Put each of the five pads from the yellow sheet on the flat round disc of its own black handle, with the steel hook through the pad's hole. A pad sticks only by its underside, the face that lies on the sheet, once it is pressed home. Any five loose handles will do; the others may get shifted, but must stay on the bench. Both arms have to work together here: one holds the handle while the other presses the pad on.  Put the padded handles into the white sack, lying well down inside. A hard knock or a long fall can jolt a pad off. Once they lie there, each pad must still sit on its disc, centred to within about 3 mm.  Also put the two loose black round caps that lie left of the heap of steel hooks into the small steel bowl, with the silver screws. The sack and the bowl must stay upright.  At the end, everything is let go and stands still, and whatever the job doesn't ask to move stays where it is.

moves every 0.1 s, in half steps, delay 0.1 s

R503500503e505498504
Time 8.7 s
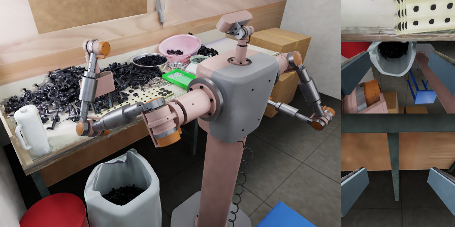C534 R583709602440537571576501565078e692681496 L420653480504600500576498565078e412648439

R512502507496500502500e514494512
R526504516490500502500e529486527
R539504525487502503500e545478543
R551500532485502503500e559466557
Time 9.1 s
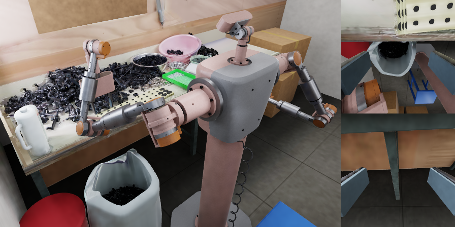C534 R588710605439540569577506564078e698678502 L420653480504600500576498565078e412648439

R556494539482502503500e569454571
R558482546478502505500e573444585
R553470549476500503500e572430597
R544456550475500505500e569416608
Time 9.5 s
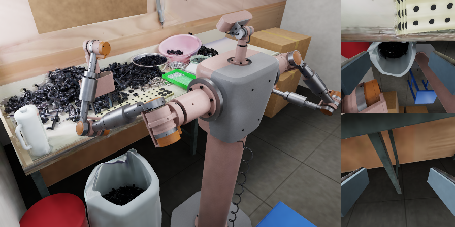C534 R601705616438550561577522560078e713663522 L420653480504600500576497565078e412648439

R533444548475500505500e561402614
R518432541472500505500e550390621
R498422530471496504500e535382626
R477416518469494503500e518376628
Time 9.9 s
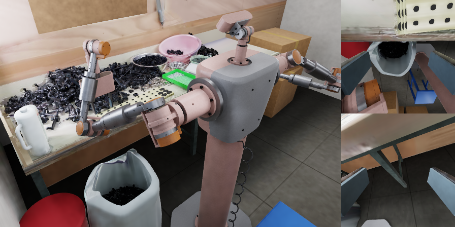C534 R603691623436560548575539553078e721641546 L420653480504600500576497565078e412648439

R461414503467494501500e500372628
R445414488467492499500e481370622
R432418469466490497500e465374617
R426424451464490496500e451378605
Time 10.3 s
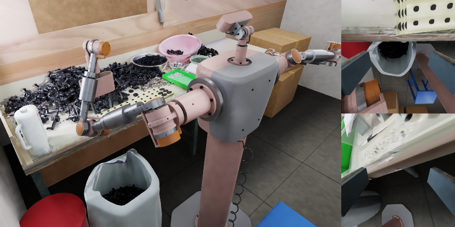C534 R593676620434569530573551545078e719618568 L420653480504600500576497565078e412648439

R425432437467490493500e440386593
R427442425468488491500e432400584
R432448419469488490500e428408570
R442458420472490490500e430422559
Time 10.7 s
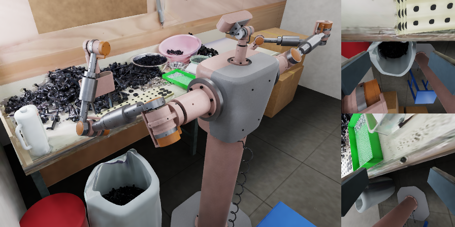C534 R578663604437577506574558535078e706597586 L420653480504600500576497565078e412648439

R452466426478490489500e434438547
R465474436482494490500e445452535
R476482451486494491500e459466523
R488490471494496495500e476482513
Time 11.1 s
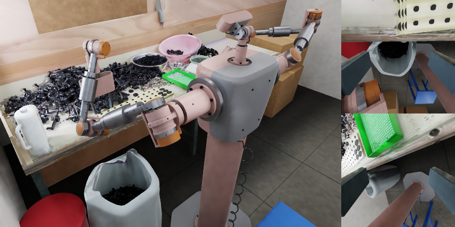C534 R569657590443582491577557530078e695586594 L420653480504600500576497565078e412648439

R495496491e493494505
hold
hold
hold
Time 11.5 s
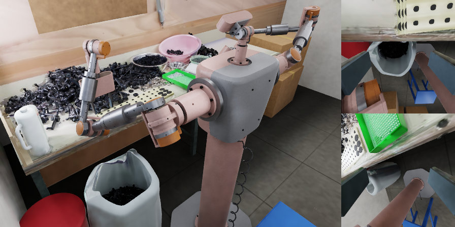C534 R569657589443582491577557530078e691583596 L420653480504600500576497565078e412648439

hold
R499500510501500498500e496500502
R490500531508496494500e477488512
R477496559517494489500e450474526
R460490582524492484500e422464537
R439482595530488480500e395460545
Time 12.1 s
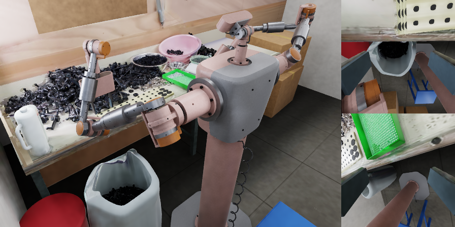C534 R565656600450587498580547539078e681580600 L420653480504600500576497565078e412648439

R413476597534486479500e365462549
R387470588534484479500e341470546
R364468569531484479500e322484538
R346472543527484481500e308500527
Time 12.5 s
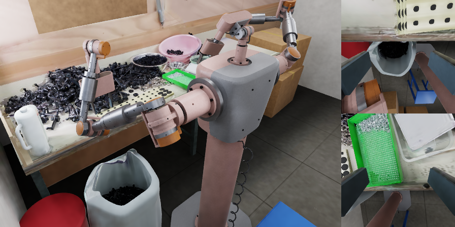C534 R543650619464592516580522556078e651575608 L420653480504600500576497565078e412648439

R333482509520484483500e299518512
R332494476511486483500e298536495
R339510446504488483500e305550477
R355524420497490485500e319560460
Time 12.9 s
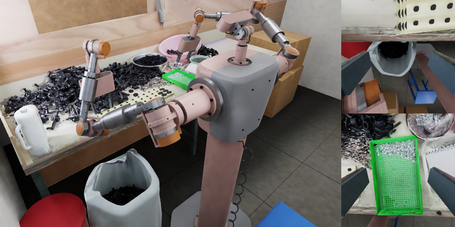C534 R510648617474594522576505565078e612580607 L420653480504600500576497565078e412648439

R379538401492492485500e339564449
R404544396489494483500e361564441
R429546395487494484500e385558438
R449542405488496487500e411550444
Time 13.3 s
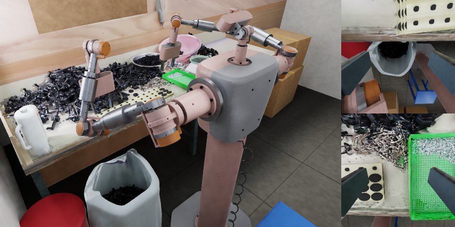C534 R489657597485598515572501569078e583592598 L420653480504600500576497565078e412648439

R468534426489498488500e436538454
R483520455494498492500e462522471
R494508482e486508488
R498502496
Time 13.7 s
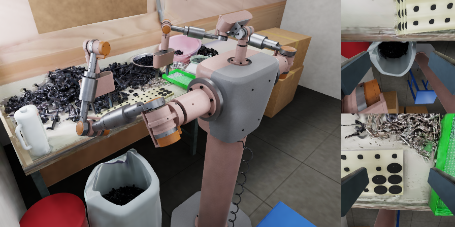C534 R485661586490599510571500570078e573598591 L420653480504600500576497565078e412648439

hold
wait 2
R501530498496498499495
R501554496493496499495
R502554494494496500494
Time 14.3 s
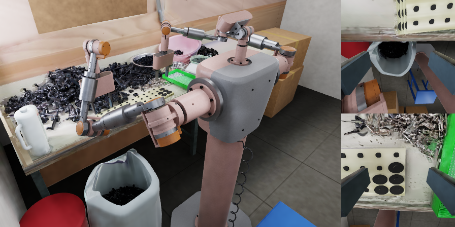C534 R485667586490599507570502571073e573601591 L420653480504600500576497565078e412648439

R501544496494496500494
R501526498497496500494
R500520500498498499494
R500522500500500500494
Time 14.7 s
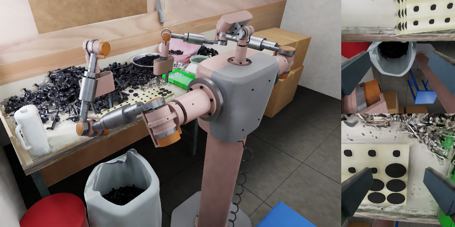C534 R485673586490599505568503573064e573606592 L420653480504600500576497565078e412648439

R502522501500500500494
R503518500498498499494
R500510500500500500494
R500508500500500500494
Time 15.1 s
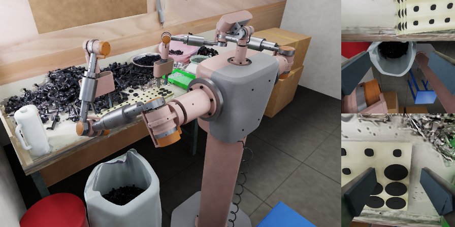C534 R485677585490599504568504573053e573607592 L420653480504600500576497565078e412648439

R500510500
R500512500
R500512500
R500510500
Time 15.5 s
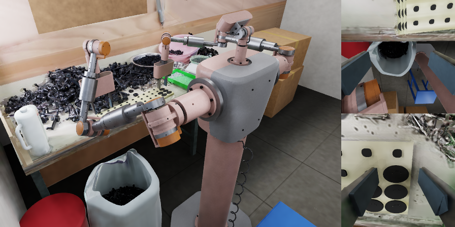C534 R485679585490599504568504573051e573608592 L420653480504600500576497565078e412648439

R500506500
hold
hold
hold
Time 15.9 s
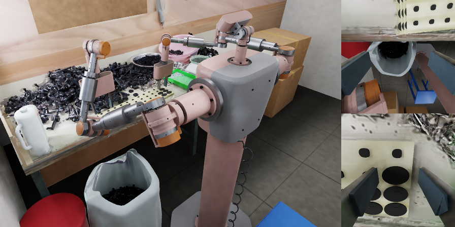C534 R485679585490599504568504573051e573609592 L420653480504600500576497565078e412648439

L499500502e500500500
L494500508501502498500e499496502
L489498517501504496500e497492500
L482498521501506496500e494488500
L474498528501508496500e494486500
L467500533502508494500e493482502
